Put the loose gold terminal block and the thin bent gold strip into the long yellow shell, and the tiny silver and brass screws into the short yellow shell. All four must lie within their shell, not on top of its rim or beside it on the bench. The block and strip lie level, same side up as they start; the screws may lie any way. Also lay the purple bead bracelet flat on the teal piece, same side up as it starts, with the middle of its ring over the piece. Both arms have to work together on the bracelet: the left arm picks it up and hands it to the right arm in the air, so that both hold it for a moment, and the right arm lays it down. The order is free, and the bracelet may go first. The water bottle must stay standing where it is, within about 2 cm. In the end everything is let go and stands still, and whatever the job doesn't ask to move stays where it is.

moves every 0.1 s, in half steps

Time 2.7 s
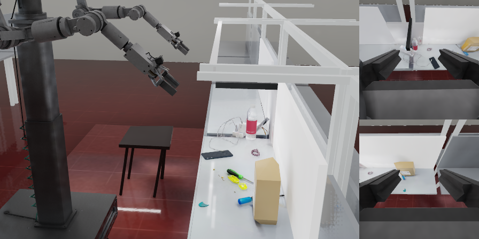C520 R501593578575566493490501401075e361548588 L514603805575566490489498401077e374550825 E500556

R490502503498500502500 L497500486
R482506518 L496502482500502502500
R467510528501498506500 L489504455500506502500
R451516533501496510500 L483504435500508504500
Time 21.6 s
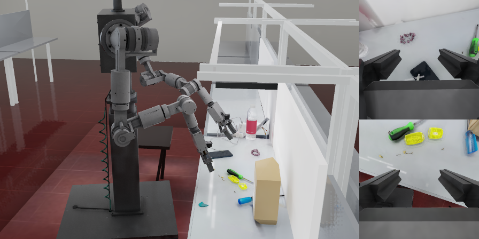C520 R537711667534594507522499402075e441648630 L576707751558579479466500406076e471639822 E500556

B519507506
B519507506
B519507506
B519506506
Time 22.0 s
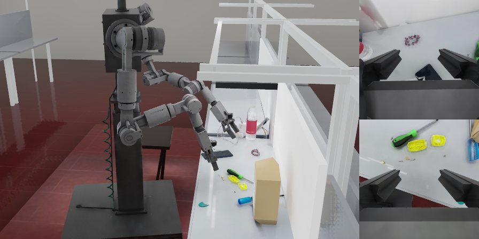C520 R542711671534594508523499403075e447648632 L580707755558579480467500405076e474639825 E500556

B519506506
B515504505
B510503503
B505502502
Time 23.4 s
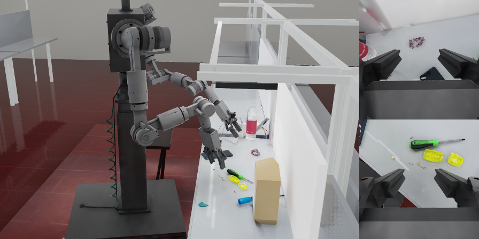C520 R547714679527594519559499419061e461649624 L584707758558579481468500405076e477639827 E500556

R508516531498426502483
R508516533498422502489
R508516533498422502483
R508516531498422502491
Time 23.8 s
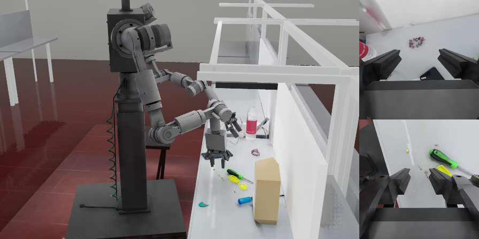C520 R548717686511595529594499467040e480648615 L584707758558579480468500405076e477639827 E500556

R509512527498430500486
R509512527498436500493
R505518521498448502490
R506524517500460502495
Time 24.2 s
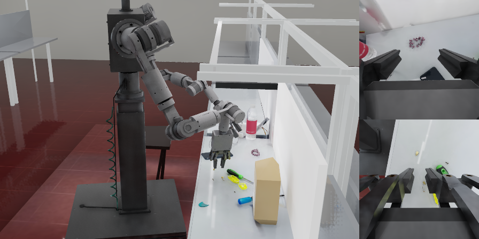C520 R549722692494596529598500519022e498645617 L584707758558579481468500405076e477639827 E500556

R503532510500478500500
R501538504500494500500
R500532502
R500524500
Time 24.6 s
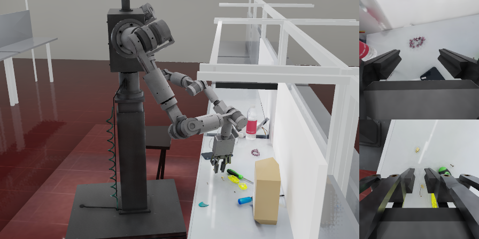C520 R550727693493596528597500526020e500644619 L584707758558579481469500405076e477639827 E500556

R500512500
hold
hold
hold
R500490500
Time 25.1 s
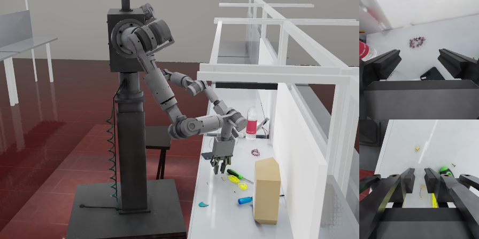C520 R550729693493596528597500526020e500644619 L584707758558579481469500405076e477639827 E500556

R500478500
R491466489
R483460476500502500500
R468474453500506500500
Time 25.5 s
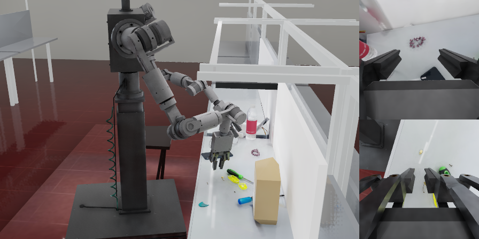C520 R547721690493596528597499525020e498644615 L584707759558579481469500405076e477639827 E500556

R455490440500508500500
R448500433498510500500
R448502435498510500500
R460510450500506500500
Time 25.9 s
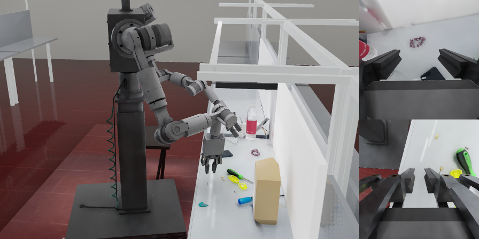C520 R537721677495596528598500519020e486643603 L584707759558579481469500405076e477639827 E500556

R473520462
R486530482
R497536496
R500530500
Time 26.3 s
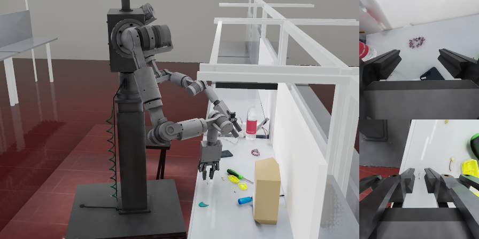C520 R535727673496596528598499518020e481642599 L584707758558579481468500405076e477639827 E500556

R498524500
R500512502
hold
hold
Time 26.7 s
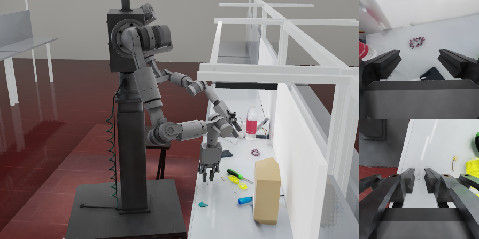C520 R535729673496596528598499517020e481643600 L584707758558579481468500405076e477639827 E500556

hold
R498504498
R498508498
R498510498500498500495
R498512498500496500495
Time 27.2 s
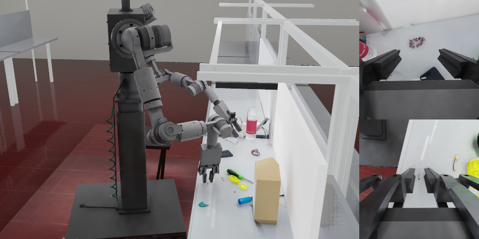C520 R535730673496596528598499519017e481643600 L584707758558579481468500405076e477639827 E500556

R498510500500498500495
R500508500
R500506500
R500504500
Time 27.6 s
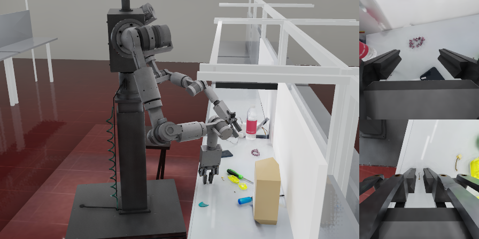C520 R534731672496596528598499519015e481643600 L584707758558579481468500405076e477639827 E500556

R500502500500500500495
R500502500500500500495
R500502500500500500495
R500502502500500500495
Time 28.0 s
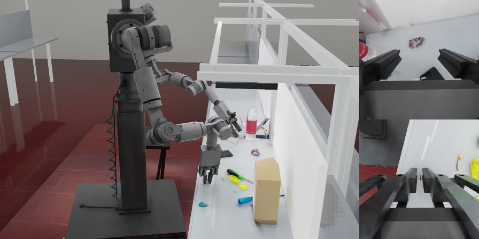C520 R534731672495596528598499519008e480643600 L584707758558579480468500405076e478639827 E500556

R502498500500500500495
R500500502500500500495
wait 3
R500500500500500500509
hold
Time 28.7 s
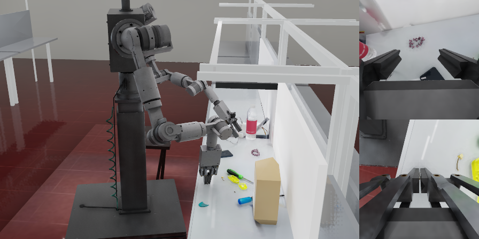C520 R534731672495596528598499519003e480643600 L584707758558579480468500405076e478639827 E500556

hold
hold
R500486502
R502470500
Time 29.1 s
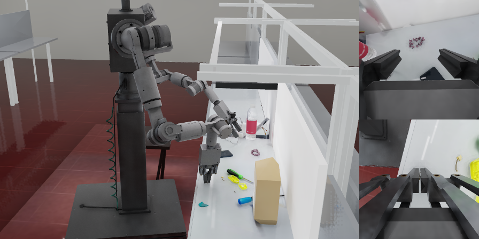C520 R533729673495596528598499519003e481643600 L584707758558579480468500405076e478639827 E500556

R520458503
R538448505500498500500
R569464513500496500500
R591484516
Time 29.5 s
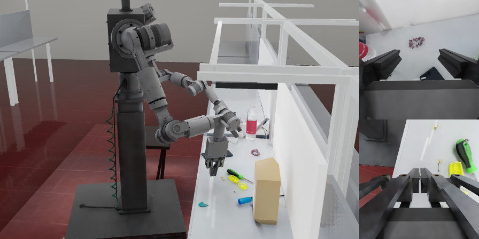C520 R543721674494596528598500520003e490642602 L584707758558579480468500405076e478639827 E500556

R600492519502496500500
R598496519
R578502518
R554510517500498500500
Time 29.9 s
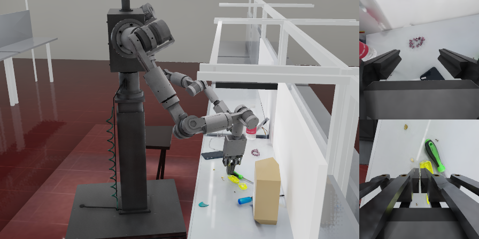C520 R562721677494596528598500522003e505640610 L584707758558579481468500405076e477639827 E500556

R526516515
R503522510
R497518510
R499514508
